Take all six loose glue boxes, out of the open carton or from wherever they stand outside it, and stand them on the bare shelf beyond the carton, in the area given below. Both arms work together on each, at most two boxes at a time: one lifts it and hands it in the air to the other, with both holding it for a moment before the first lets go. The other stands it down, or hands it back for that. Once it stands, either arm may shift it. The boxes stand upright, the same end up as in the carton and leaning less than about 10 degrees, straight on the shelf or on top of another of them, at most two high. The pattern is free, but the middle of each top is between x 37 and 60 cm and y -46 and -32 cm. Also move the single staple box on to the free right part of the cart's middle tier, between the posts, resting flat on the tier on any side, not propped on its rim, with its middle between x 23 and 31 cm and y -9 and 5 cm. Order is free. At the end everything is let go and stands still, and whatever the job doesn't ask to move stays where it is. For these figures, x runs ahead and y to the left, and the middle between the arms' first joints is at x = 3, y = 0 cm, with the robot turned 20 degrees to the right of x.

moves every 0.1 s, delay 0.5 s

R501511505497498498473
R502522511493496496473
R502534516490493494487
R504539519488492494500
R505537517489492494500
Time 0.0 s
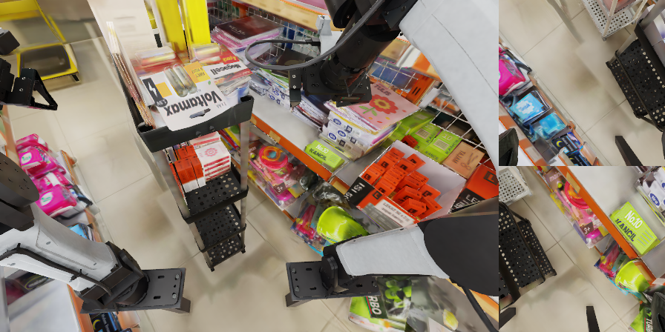C552 R536566342497588548600501505098 L392567333495588547600502506098

R505536517489491494500
R506537516490490494500
R507538517489489493500
R508539515489489493500
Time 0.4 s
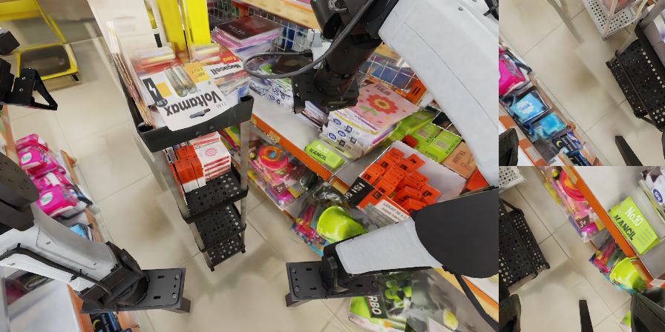C552 R537573346500591541599496509071 L392567333495588547600502506098

R509540516490489493500
R510540515490489493500
R511540514490488492500
R513540514491488491500
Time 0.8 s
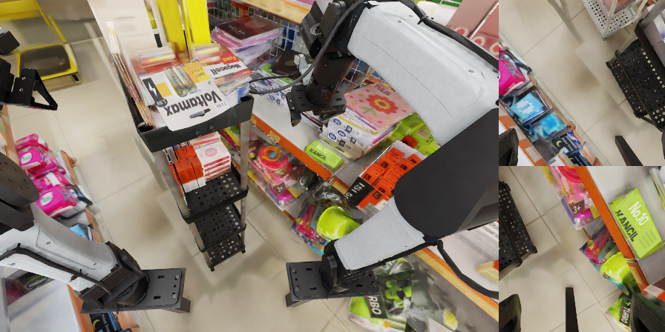C552 R538586351504596529598491519071 L392567332495588547600502506098

R514540513491488490500
R518539514491488490500
R521539515491488490500
R523537514492488490500
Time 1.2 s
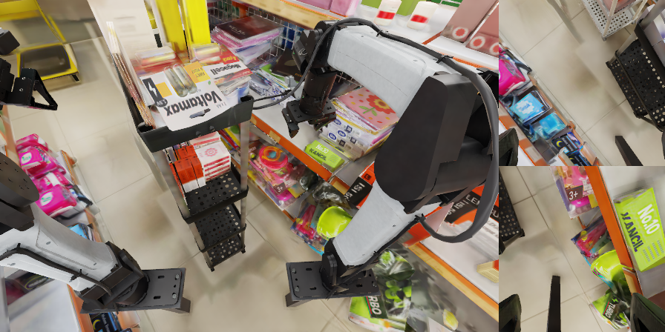C552 R540599356507598518594487531071 L392567332495588547600502506098

R527530515492487490500
R529523514492488491500
R528516516494489493500
R524508519497490494500
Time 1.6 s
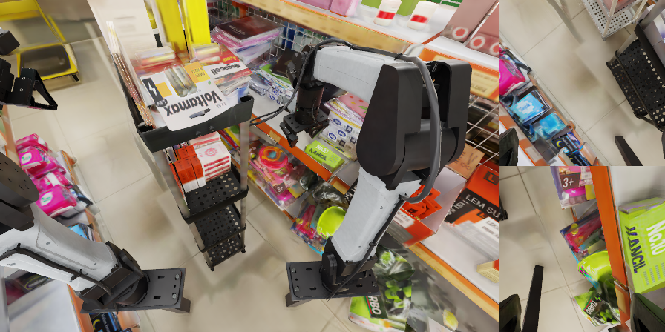C552 R543613361514599509588484544071 L392567332495588547600502506098

R516501519500493496500
R514498517501494497500
R514497516501495497500
R514497515501496498500
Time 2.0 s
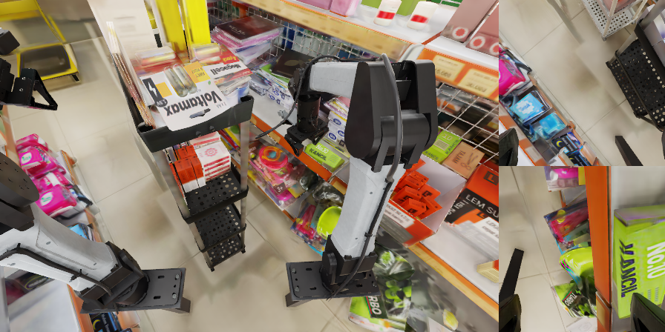C552 R550624364521598500581483556071 L392567332495588547600502506098

R514498515501497498500
R512498513501497498500
R512498513500498498500
R512497513500498498500
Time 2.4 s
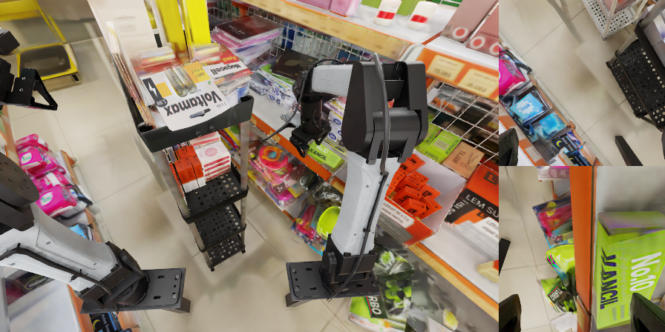C552 R555627366524597498576482563071 L392567332495588547600502506098

R511497512
R508497508
R506496507
R505496507
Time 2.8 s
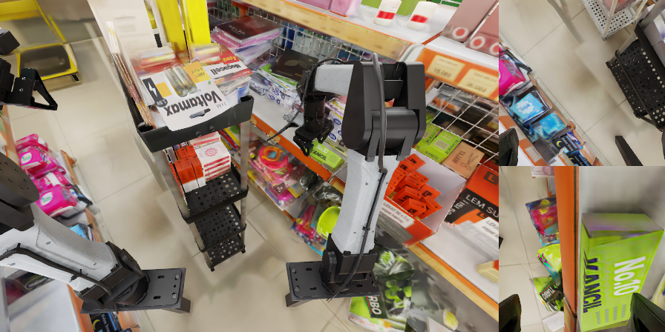C552 R558627369525597498573482566071 L392567332495588547600502506098

R505496507
R505497506
R505497506
R504497505
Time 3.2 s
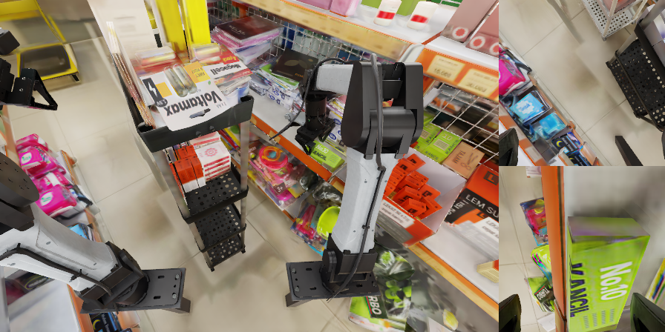C552 R559628370526597498572482567071 L392567332495588547600502506098

R503498505
R503498504
R503498504
R503498504
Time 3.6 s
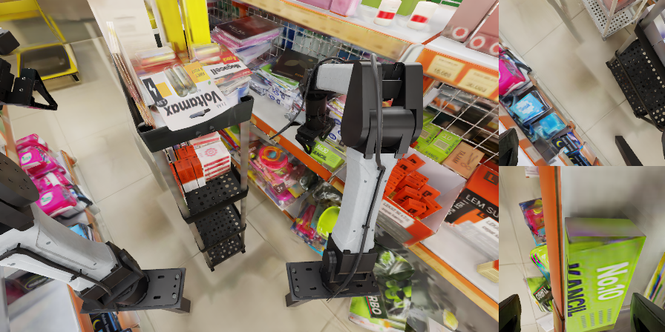C552 R560627371526597498572482567071 L392567332495588547600502506098

R503498504
R503498504
R503498504
R502498503
R502499501
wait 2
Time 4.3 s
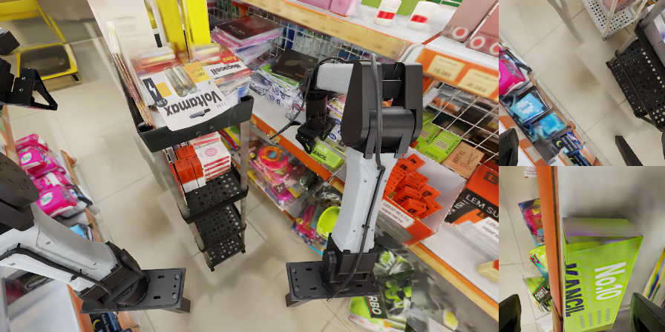C552 R560627371526596499572481567071 L392567332495588547600502506098

hold
hold
R493494498502501497500
R485489496504502494500
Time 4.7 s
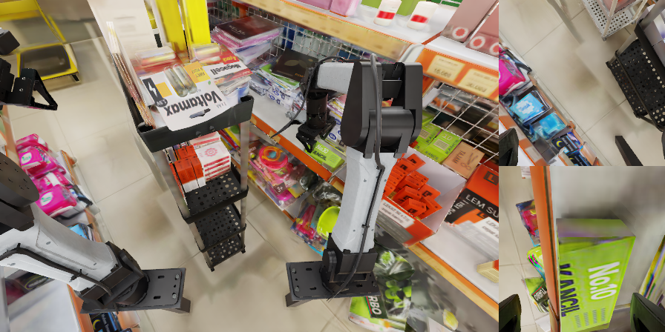C552 R560627372527596499572481567071 L392567332495588547600502506098

R488496498504504494500
R490503501504505496500
R502511502502505500500
R508518502499503503500
R511522500496502504500
R510523498495501505500
R504517499496499505500
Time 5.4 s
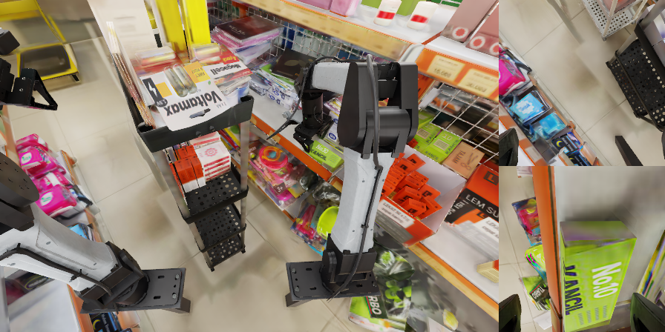C552 R558626372531595500572477566071 L392567332495588547600502506098

R500513500498499505500
R498512501498499504500
R499512501499499504500
R499512501499499504500
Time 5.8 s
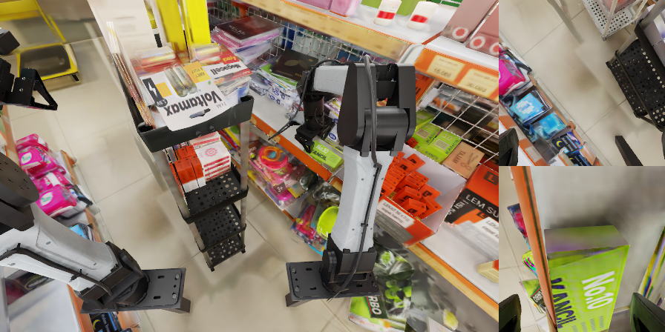C552 R562630374531595499574477563071 L392567332495588547600502506098

R500511501499499504500
R500511500499499504500
R498510499499499504500
R497507498499500503500
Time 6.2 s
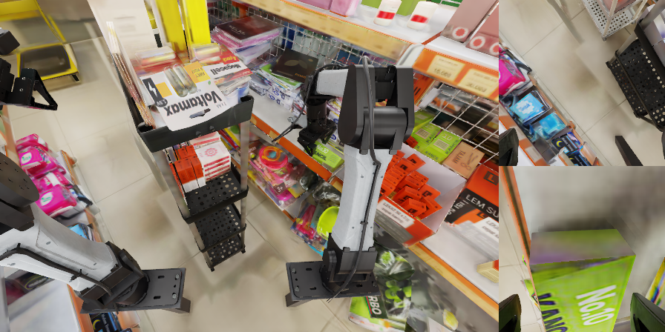C552 R564633374529596496574480564071 L392567332495588547600502506098

R496506497499500503500
R496506497
R496506497
R496506497
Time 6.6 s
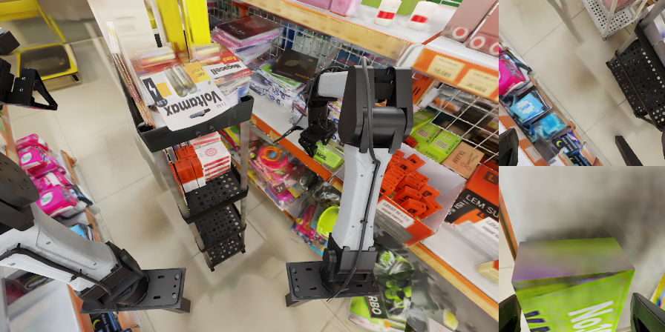C552 R565636375527596497574481564071 L392567332495588547600502506098

R496506497
R497506497
R497505496
R497505497
R497505497
R498505497
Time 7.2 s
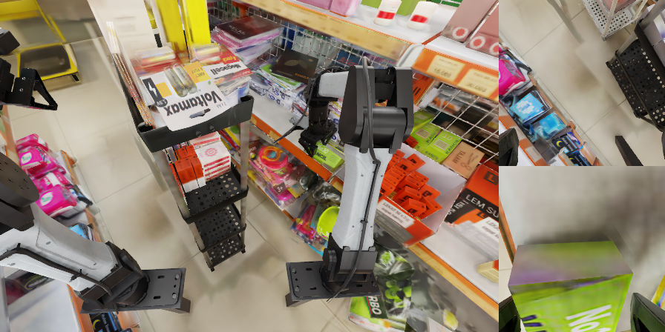C552 R565636375526596497574482564071 L392567332495588547600502506098

R498505497
R497505497
R497505497
R497505497
R497505497
R497505497
R498504496
R498504496
R499502497
R499502498
R500502498
R499501498
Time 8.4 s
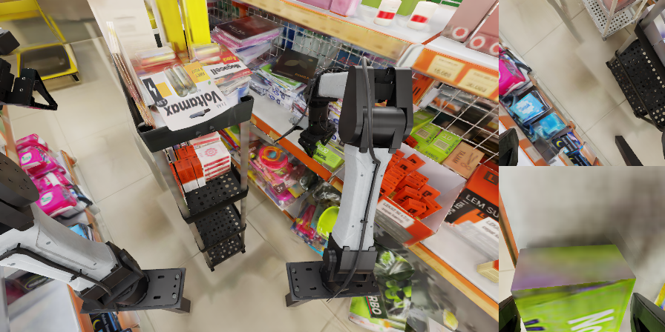C552 R564636375525597497575483564071 L392567332495588547600502506098

R500501498
R500501498499500500460
R499501498499500500460
R499502498499500500460
R499501498499499500460
R499501498499499500460
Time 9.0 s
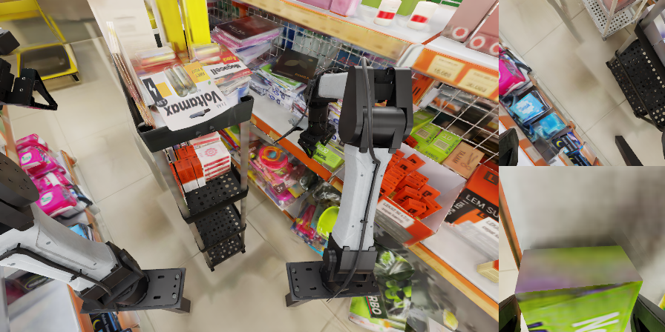C552 R564637375525597496575483564071 L392567332495588547600502506098

R499502497
R499502497
R496491495
R493481492500500500490
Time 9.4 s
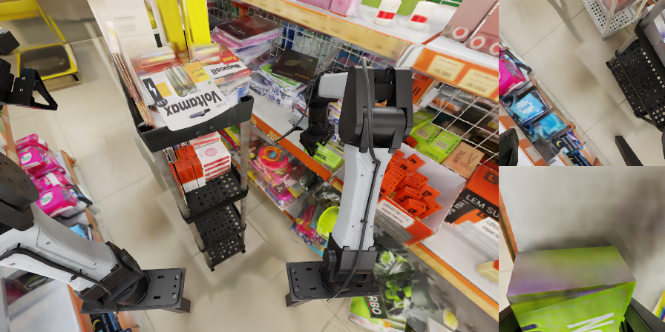C552 R564637375525597497575483564057 L392567332495588547600502506098

R481471483504499501490
R471461473507500502490
R463457469511500503490
R463457474514501504490
R467462475515502504490
R479470485512503502490
R480472483512503503490
R478471480513503504490
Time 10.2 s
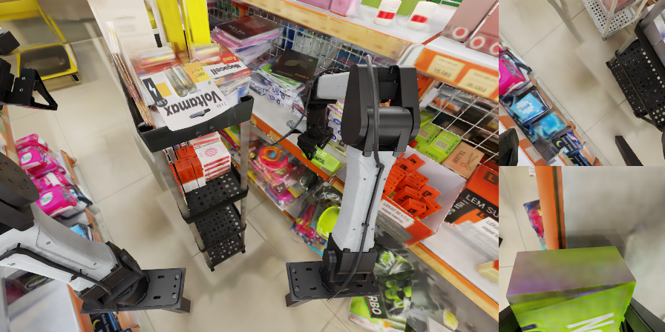C552 R559634368523597495574486566057 L392567332495588547600502506098

R474467472515503506490
R479470483514503505490
R481470482514503507490
R481472479515503508490
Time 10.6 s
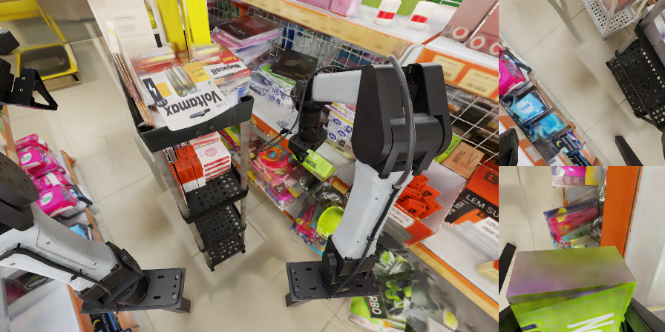C552 R549628359519598504574483565057 L392567332495588547600502506098

R476469470516502510490
R481472482514502509490
R482474481514502510490
R482477477514502511490
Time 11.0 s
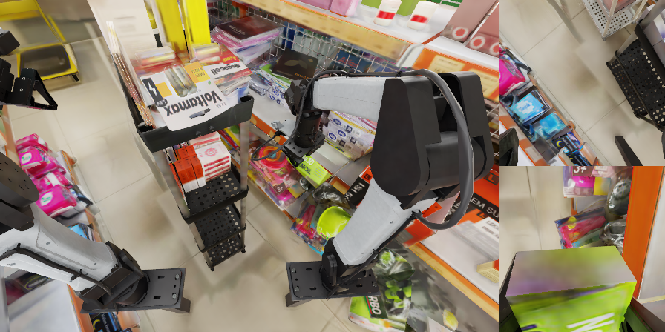C552 R543622351514598513575481563057 L392567332495588547600502506098

R480476471514501512490
R477474472517501515490
R475475471517501516490
R479479474514501515490
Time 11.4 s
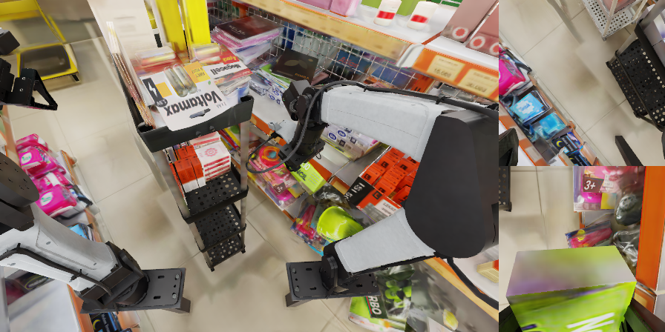C552 R537617343506597524577481561057 L392567332495588547600502506098

R478479475514500517490
R476479474515499518490
R481481479512500515490
R479480481513500517490
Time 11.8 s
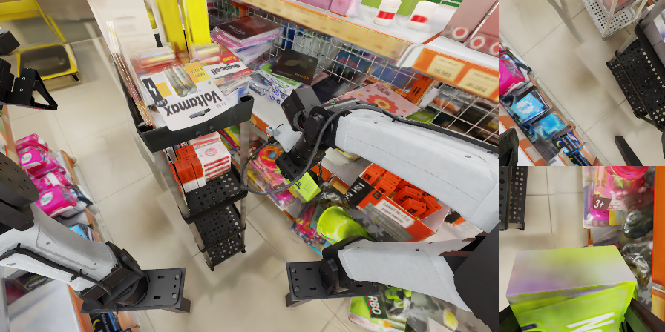C552 R531613333495593536577481560057 L392567332495588547600502506098

R476480481514499519490
R472478477515497521490
R471476480515498523490
R470476484515499523490
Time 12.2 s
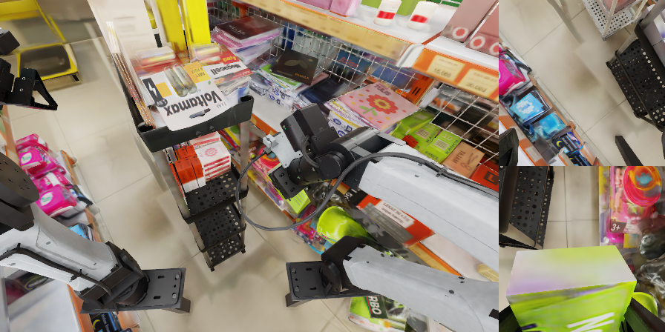C552 R524609323479586546577485563057 L392567332495588547600502506098

R471476487514500523490
R470474494515502523490
R470472500516504523490
R474473508516507520490
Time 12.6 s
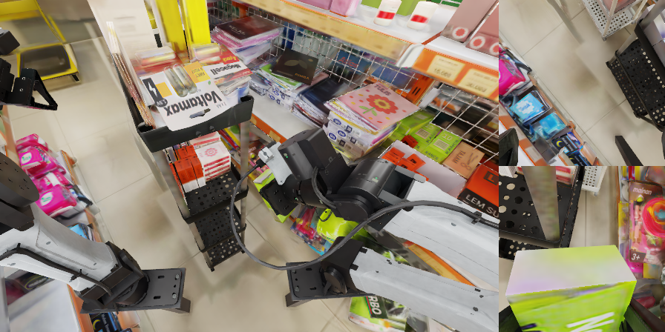C552 R514606315459574553572491569057 L392567332495588547600502506098

R477476515515509517490
R481480520513511514490
R484482520513511512490
R486484519513510511490
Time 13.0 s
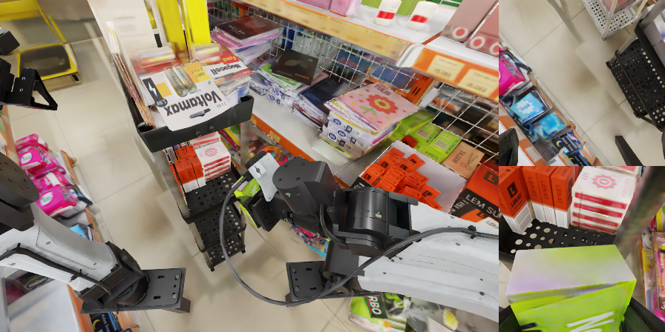C552 R500601308438553558567497574057 L392567332495588547600502506098

R488487519512510509490
R487492518511510508490
R486497519509509507490
R487508517504507502490
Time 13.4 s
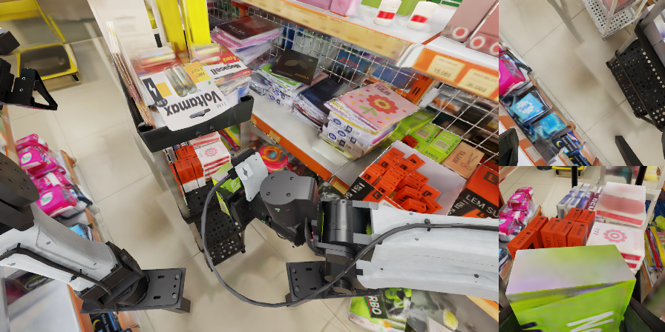C552 R489596312433531567571500571057 L392567332495588547600502506098

R489515513501504499490
R490510512499503501490
R490502510500502504490
R491494507500502505490
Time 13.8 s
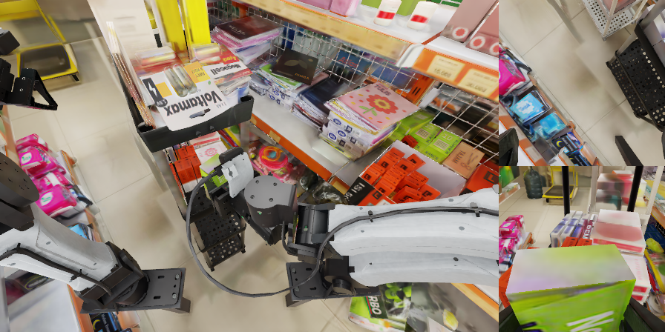C552 R482596318435516574575499566057 L392567332495588547600502506098

R492490505500501506490
R493488504501501508490
R493491504500501507490
R494493503500501506490
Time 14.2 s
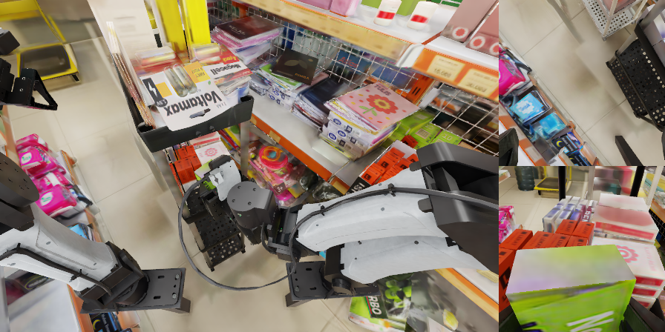C552 R478606321439521576577494564057 L392567332495588547600502506098

R495496503499501505490
R496499503499501504490
R496501502499501503490
R497502502
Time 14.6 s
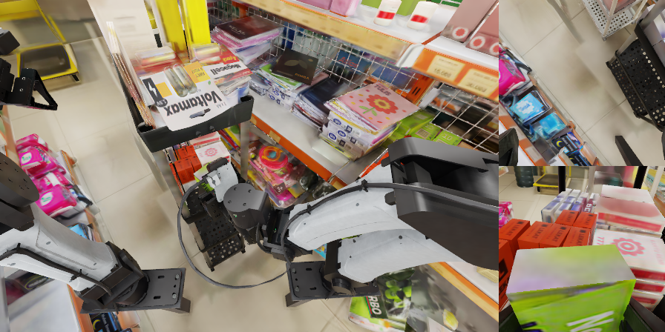C552 R477609322439521576577494564057 L392567332495588547600502506098

R497502501
R498501500
R498501500
R498501500
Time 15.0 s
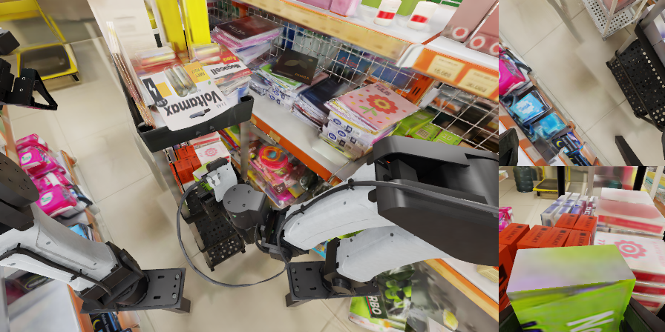C552 R476609323439519577578496563057 L392567332495588547600502506098

R498501500
R498501500
R498501500
R498501500
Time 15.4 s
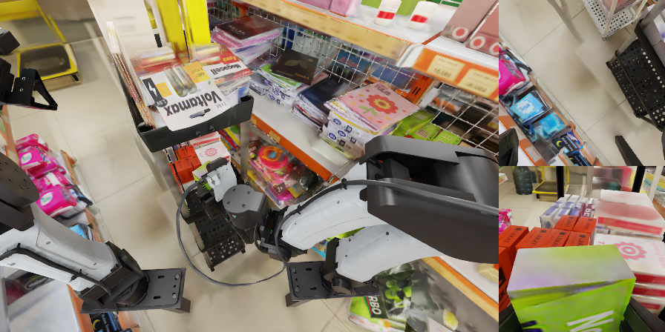C552 R476609323439518577578496562057 L392567332495588547600502506098

R499501500499500501518 L500500500500500500467
R500500499500500500518 L500500500500500500467
R500500499500500500515 L500500500500500500485
R500495499
R507493490499500502500
R514492481498499503500
R523488473498499504500
R529488469498500505500
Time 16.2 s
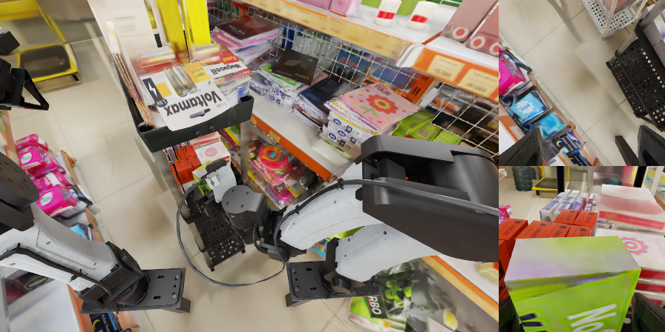C552 R476611323439520577578495563073 L392567332495588547600502506066

R525490477499501505500
R528492483498503504500 L510494493502500502500
R533498486496503501500 L519487486505500504500
R535496493496504503500 L528479479508500506500
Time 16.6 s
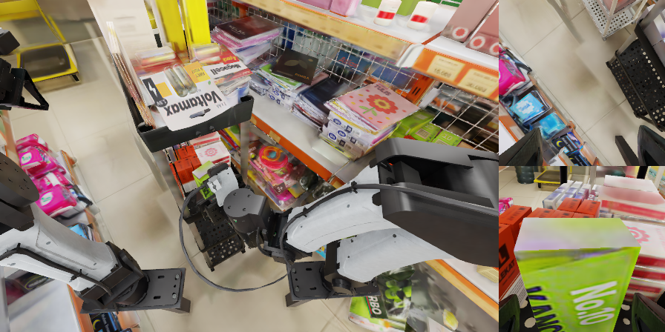C552 R478612319438523575576495565073 L392567332495588547600502506065

R531493503496506505500 L533473477510500508500
R528497507497506504500 L535474477511500508500
R531499514497508502500 L533476480510500507500
R533500519496509501500 L531477481510500507500
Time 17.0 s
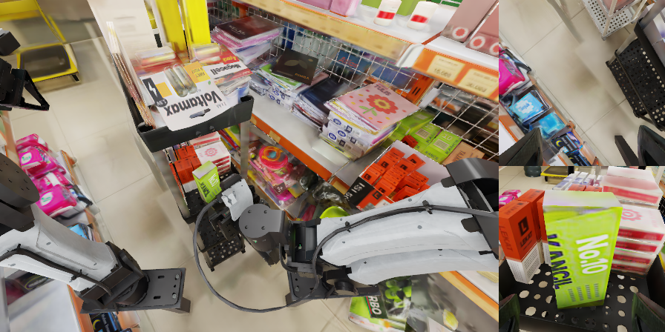C552 R486612311437528572574494567073 L393567332495588547600502506065

R533498522496509501500 L529477482510500507500
R520496514498505503500 L520484487508499504500
R518493513499504503500 L518481489508499504500
R522495515498505500500 L519477491509499504500
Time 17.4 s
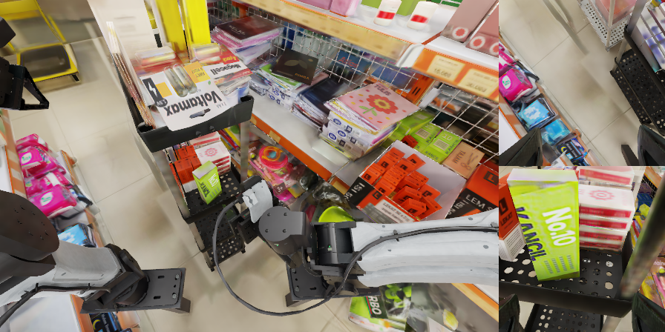C552 R497612311440532574577497564073 L403558324488581557599511505065

R529493520498507499500 L522470489511500506500
R516487513501503501500 L516472490510499505500
R515480511502503502500 L515466490512499505500
R520478513502505501500 L515462492513500505500
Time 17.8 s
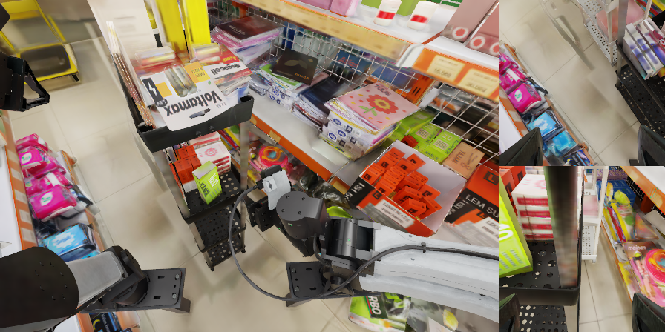C552 R507613318450537578584499554073 L412550318482573566598519505065

R529477517502508500500 L518457492514501505500
R518477512503505501500 L513468493511500503500
R517477510503504500500 L513468494511500501500
R522477510503505500500 L515464495512502500500
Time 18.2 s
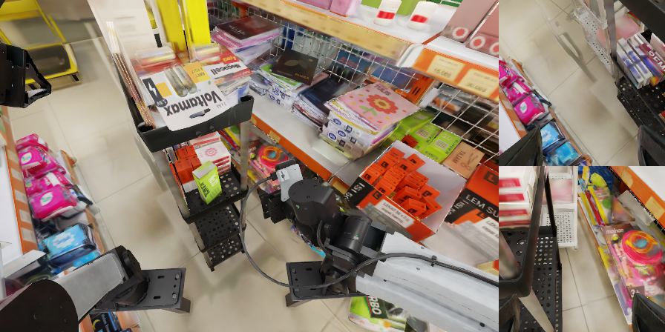C552 R518616323461544581589498545073 L419543315481566573597524505065

R531476513503508499500 L518457496514503500500
R520476510504504499500 L512470497510501499500
R520475508504504499500 L512474501509503497500
R527477508503506498500 L514472505509505496500
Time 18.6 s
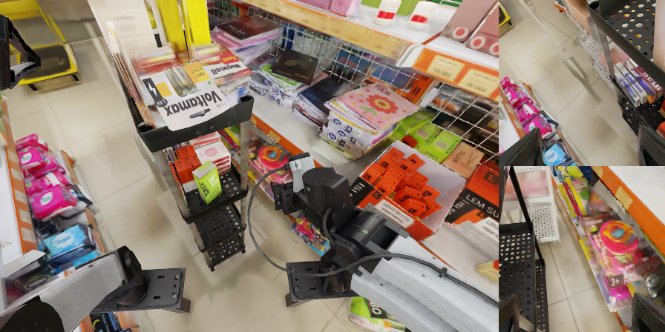C552 R527615327471549582594497535073 L425532314481555581596528504065

R532478509503508497500 L519468507510508496500
R533477508502508496500 L523471509510510495500
R534478506501507495500 L525475511509510494500
R534478506502507495500 L525478511507510494500
